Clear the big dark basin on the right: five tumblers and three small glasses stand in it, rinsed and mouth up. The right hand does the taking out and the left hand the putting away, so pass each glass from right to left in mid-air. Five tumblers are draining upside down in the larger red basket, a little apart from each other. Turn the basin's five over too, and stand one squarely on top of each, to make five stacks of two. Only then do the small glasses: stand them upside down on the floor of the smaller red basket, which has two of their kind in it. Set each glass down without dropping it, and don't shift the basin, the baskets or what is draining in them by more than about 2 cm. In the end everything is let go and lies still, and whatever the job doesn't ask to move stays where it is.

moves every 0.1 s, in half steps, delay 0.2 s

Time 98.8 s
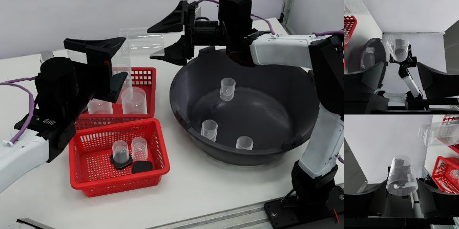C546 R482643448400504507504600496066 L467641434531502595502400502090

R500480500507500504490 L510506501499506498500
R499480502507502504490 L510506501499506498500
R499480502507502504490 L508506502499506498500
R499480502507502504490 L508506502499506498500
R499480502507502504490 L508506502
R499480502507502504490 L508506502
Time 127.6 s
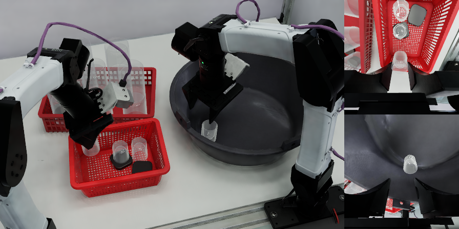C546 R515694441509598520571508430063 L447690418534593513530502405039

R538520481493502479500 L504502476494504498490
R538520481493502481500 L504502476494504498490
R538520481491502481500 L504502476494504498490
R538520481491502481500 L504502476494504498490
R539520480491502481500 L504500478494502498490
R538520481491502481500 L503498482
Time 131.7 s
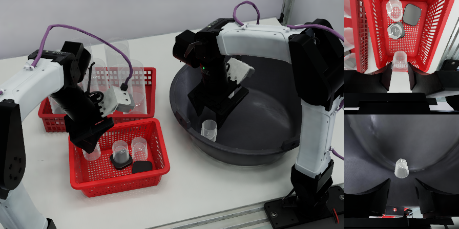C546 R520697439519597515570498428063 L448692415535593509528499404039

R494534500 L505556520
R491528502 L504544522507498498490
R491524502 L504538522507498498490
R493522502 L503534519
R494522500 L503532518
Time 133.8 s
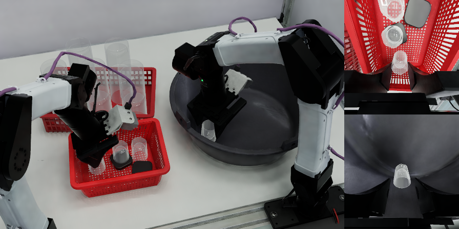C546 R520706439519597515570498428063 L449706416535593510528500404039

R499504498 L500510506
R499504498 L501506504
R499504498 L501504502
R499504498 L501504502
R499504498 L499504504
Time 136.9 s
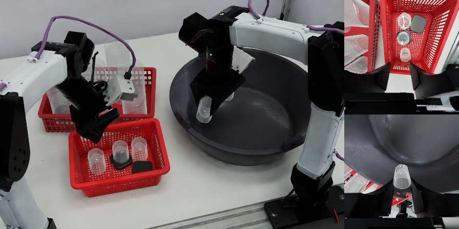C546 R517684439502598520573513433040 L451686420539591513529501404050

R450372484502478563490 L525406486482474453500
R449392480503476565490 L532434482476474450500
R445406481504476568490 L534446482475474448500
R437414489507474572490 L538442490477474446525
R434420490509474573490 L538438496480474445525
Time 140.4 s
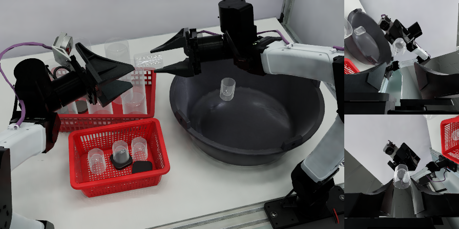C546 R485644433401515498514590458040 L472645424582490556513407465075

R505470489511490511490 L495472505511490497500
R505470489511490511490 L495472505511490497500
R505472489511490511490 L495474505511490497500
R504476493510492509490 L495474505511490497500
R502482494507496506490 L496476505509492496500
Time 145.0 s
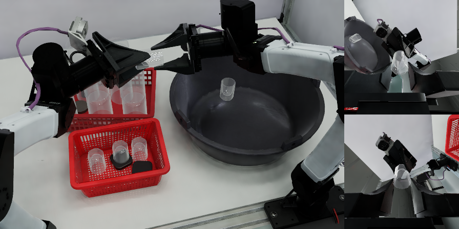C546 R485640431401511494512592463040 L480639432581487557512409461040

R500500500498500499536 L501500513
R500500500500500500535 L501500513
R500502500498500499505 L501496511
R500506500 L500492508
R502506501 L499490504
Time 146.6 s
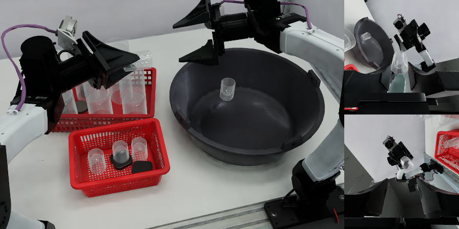C546 R499636441402521501520597484075 L474641430579502561527410467040

R561628542514496440500 L468586464466490555490
R563616542519496439500 L467586462466488557490
R565610545521498439487 L468578458470488558490
R566606545521498439487 L469572454472490559490
R568606548521498439490 L467566454472490557490
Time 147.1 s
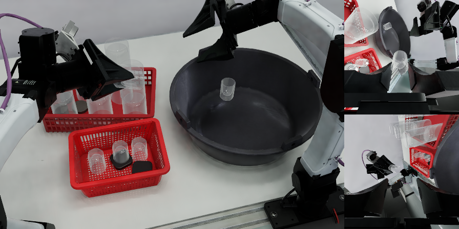C546 R508649452412547507548588501073 L469652425569536563556419486040

R569606550521500439500 L463564455472490557490
R571604553521500439500 L460564456472488557490
R573602553523500440500 L460566458472488557490
R574598555522500442500 L459570460472488557490
R573596557524502442500 L459568462470486556490
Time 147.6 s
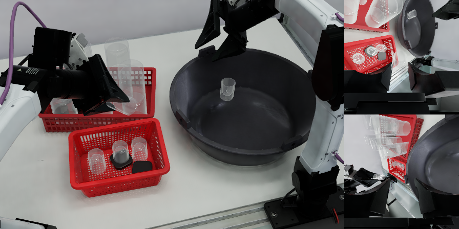C546 R517662463429568519571568518063 L465662418549565558580440500040

R572592561524502442500 L458570464472486557490
R573590566528502441500 L458568466473486555490
R569600560526502443500 L460580470475484553490
R562610552523502446500 L463586477476484549490
R551608535515502454500 L469574483481484540490
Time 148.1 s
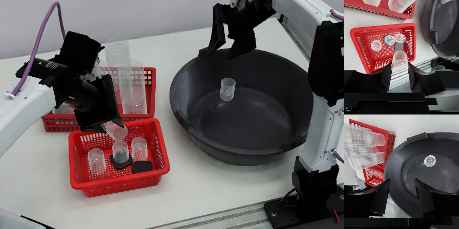C546 R527671475451579536587540530063 L461675412522585547595470510040

R540606521511502459500 L473568486482484535490
R526596511512502464500 L475560485484486529490
R518590503509500467500 L478554483485488525490
R515580500508500471500 L480548482485488523490
R516562502506502477500 L480544482486490519490
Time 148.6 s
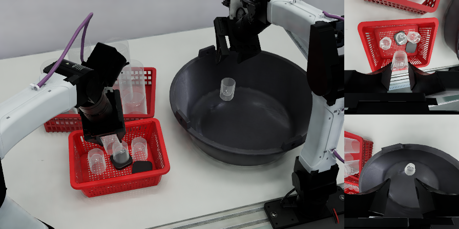C546 R533685480468583546593518533063 L459684412503591542598490516040

R517556498503504480500 L481538480489490518490
R516554494501504482500 L481530480490492514490
R514554487501502482500 L481526480491492512490
R512556485499502481500 L482524481491494510490
R513556483499502479500 L482526481489494511490
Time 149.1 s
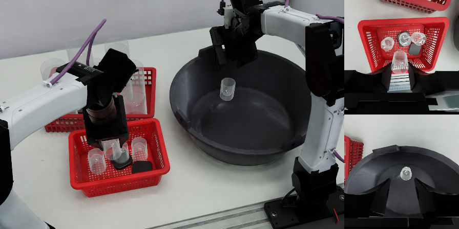C546 R533689482473581552594509534063 L459687412496592540598496519040

R512548485499502481500 L483524479489494509490
R514544485498502485500 L483524479489494509490
R515540483495502486500 L483520479492496508490
R515538481493502488500 L483518479492496508490
R514536479492502490500 L483518479492496508490
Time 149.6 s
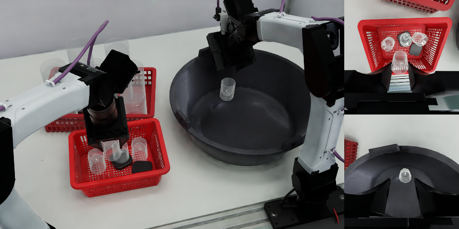C546 R533692483477580555594503534063 L459688412495592539598497519040

R514536479491502489500 L485518479492496508490
R513536477491502489500 L485518479492496508490
R515536477491502489500 L485518479492496508490
R513536477491502489500 L483518479492496508490
R513536477490502491500 L483518479492496508490
R513536477490502491500 L484518481492496508490
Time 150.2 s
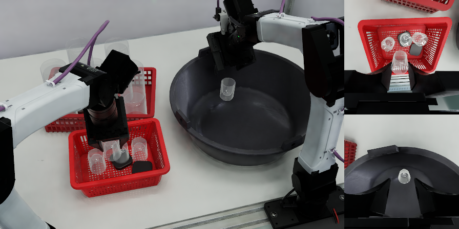C546 R533692483478580556594502534063 L458688412495592539598498519040

R513536477490502491500 L486514484492496506490
R513536477490502491500 L488514484493496504490
R513536477490502491500 L488514484493496504490
R512532478490502491500 L488514484493496504490
R508522486493502494500 L490514485493496504490
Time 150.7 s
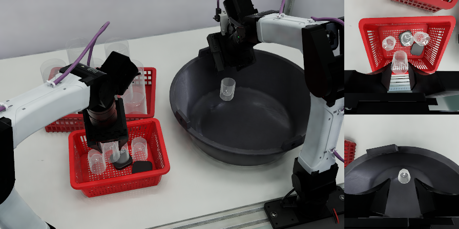C546 R534694482479581555594502534063 L458689411494592538598499520040

R505514491495502495500 L488514484493496504490
R505512491495502496500 L489512487495498505490
R505512491 L491510489495498505490
R504512493 L492508490495498505490
R504512493 L492508492495498503490
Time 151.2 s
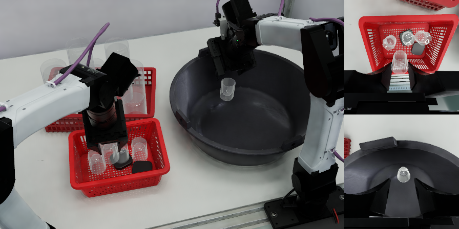C546 R534695481480581555594500534063 L458690411493593537598499520040

R504512493 L492508492
R504512493 L494506492
R505512491 L494506492
R504512493 L492506492
R504512493 L494506492
R504510493 L494506492
R504510493 L494506492
R506514493 L493512488
R507518496 L494518484499498504490
R507528496 L495536480501498502490
R509534498 L498546483506498502490
R508540502 L504550495511498499490
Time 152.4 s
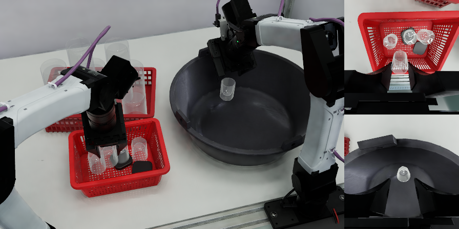C546 R535696480481582554594500534063 L457693408490594534598502521040

R505538505 L506542508514498495490
R502532509 L510532517516498494490
R501526511 L511524522514498494490
R501520513 L509520519514498495490
R501518511 L508516517511498497490
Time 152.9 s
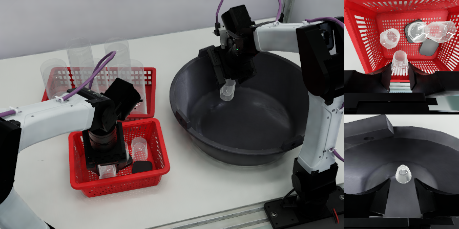C546 R535703479482584552594500534063 L456703405489593534598504521040

R503516511 L506518514509500496490
R504516509 L505518512507500498490
R504514509 L504514509
R502514507 L504516509
R502514507 L504518509
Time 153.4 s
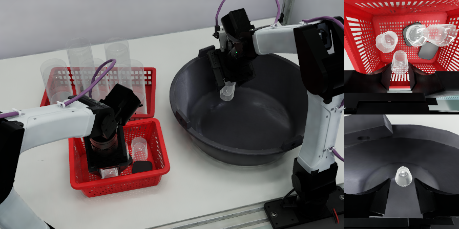C546 R535705480481583552594500534063 L456706406491592537598501521040

R505514505 L502516507
R505512505 L502510507
R505510505 L502504507
R504508507 L502504507
R504506507 L501504504
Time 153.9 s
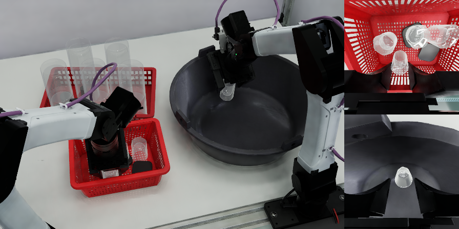C546 R535706480481583553594500534063 L457708407491592538598501521040

R503506505 L499504504
R501504502 L499504504
R501504502 L499504504
R501502502 L499504504
R503504503 L499504504
R503502503 L499504504
R503502503 L499504504
R501502502 L499504504
R501502502 L499504502
R501502502 L499504502
R503502503 L499504504
R503502503 L499504502
R501502502 L499504504
L499504504
L499504502
L499504502
L501504502
L499504502
L499504504
L499504504
L499504502
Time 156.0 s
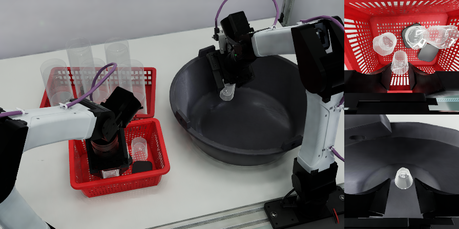C546 R535707480481583553594500534063 L457708407491592538598501521040

L499504502
R502500501500500500460 L499504504502500501514
R502500501500500500460 L499504504502500501512
R502500501500500500460 L499504502502500501511
R500500500500498500461
R500500500500498500461
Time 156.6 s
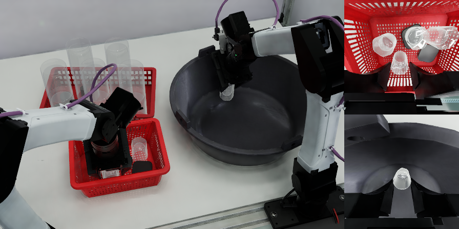C546 R535707480482583553594500533040 L457708407491592539598500521051

R500500500500498500461
hold
R500486500 L499486496
R500474500 L499474496
R499436498496502505490 L499438498
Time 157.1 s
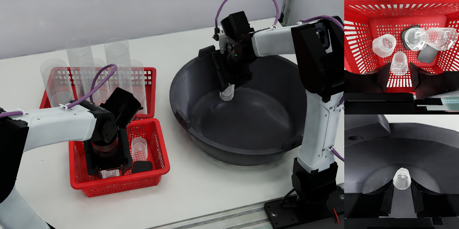C546 R535707480481583553594500534040 L457708408491591540598500521051

R497400497493502511490 L502400501
R481370486485504525490 L507360506504500495500
R465356476481506538490 L505342504506500491500
R446366446474508549490 L502346494509502482500
R434380422469510554490 L503358490512504472500
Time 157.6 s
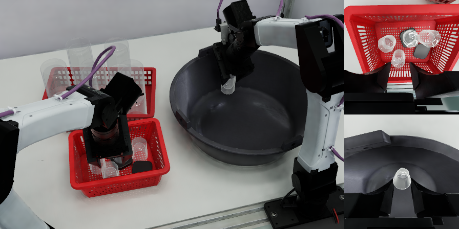C546 R534696482477585548594507533040 L459693410493590542598498521051

R427396410467510553490 L505390489512508464500
R425400411467508553490 L512412495515510461500
R435408428475508545490 L517440498511512466500
R430404431477506546490 L526446505516512463500
R426400430477506546490 L532446513522514458500
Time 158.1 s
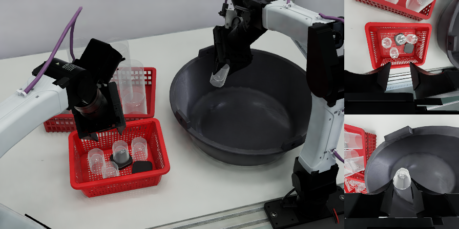C546 R526684471459584535591535522040 L458674410508586551596480520051

R431404435480504542490 L529450514523512461500
R429398435480504544490 L531448515526512459525
R428396430479506548490 L535446518527514455525
R434402436482506545490 L533452517523514461519
R432398432479504546490 L534446520526514457500
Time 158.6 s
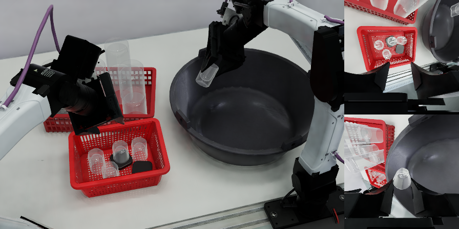C546 R517676463445579526583554512040 L460669412524577559590460515074

R431400427479504548490 L538438521529514456500
R436412433480504542490 L535442518528514460500
R434412430477504546490 L535436518531512457500
R433408428477504548490 L536430520532514453500
R441416436478502544490 L533434517529512456500
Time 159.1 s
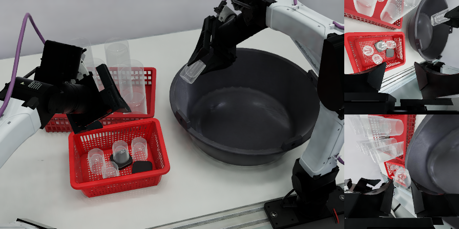C546 R508666454431569521571570501040 L463664415539564566582443507075

R437410433477502546490 L535428518531512455500
R434404432476502549490 L536422518534514453500
R441412436480502544490 L534428513531514457500
R442406432479502546490 L531424515533514455500
R444404439481502547490 L530422512532514457500
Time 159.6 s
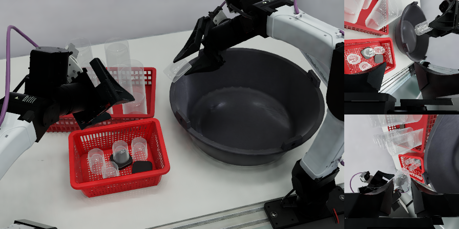C546 R498658445419557516555582486040 L466659418552546572567426498075

R447408442482502545490 L528424510532514459500
R459418452488500536490 L523428506527512468500
R461416454485502541490 L525420507533512463500
R461416452480502549490 L525416509537514456500
R469424454481502547490 L523422506537514454500
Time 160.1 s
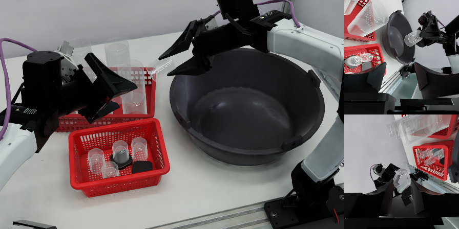C546 R490650439411544514540588475040 L469654421561528574553416489075

R475426462487498540490 L520422503537512456500
R484426475492498535490 L518422501536512460500
R489432478498498531490 L515428498534512468500
R495442474500496523490 L512436495531512469500
R497446472501494519490 L510444492531512471500
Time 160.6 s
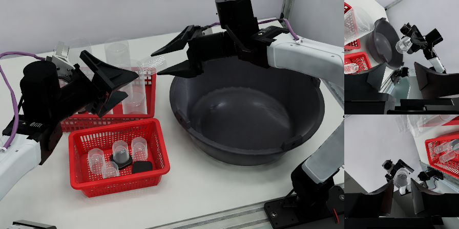C546 R486647436406531515524590464040 L471649423565505576533408477075

R497448472504492516490 L507450489525510478500
R499452473505492514490 L505456489521510485500
R499456473505492514490 L503456488519508491500
R499456473505492512490 L503464488516508494500
R499456473505492512490 L503474488512508495500
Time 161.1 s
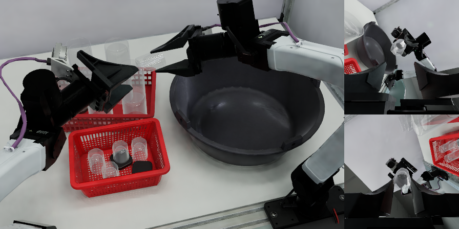C546 R486646436405529515521590463040 L472645424566491574522408469075

R499458473505492512490 L503480488509508496500
R499458473505492512490 L503482490509506498500
R499458473505492512490 L503484490508506500500
R499458473505492512490 L503484490508506500500
R499458473505492512490 L503484490508506500500
